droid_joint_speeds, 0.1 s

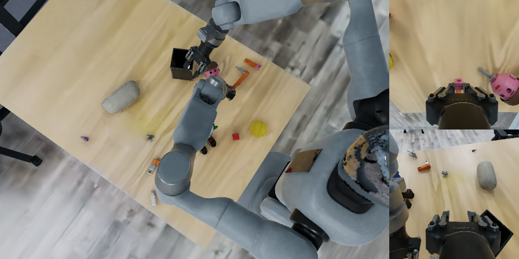R joints -137 -54 67 81 80 -4 -37, 564 -129 153, 16 59 -79, 96 -26 0, 43. L joints -14 -83 85 -76 112 -29 -23, 409 -217 37, -9 -49 -86, 99 -11 -4, 20. Camera 251 250 1356, 14 -18 -97, -82 -57 -1

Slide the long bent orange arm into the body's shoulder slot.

[-0.01, 0.01, 0.00, 0.01, 0.02, -0.01, 0.01, 0.66, -0.23, 0.22, -0.08, -0.30, -0.07, -0.11, -0.06, 1.00]
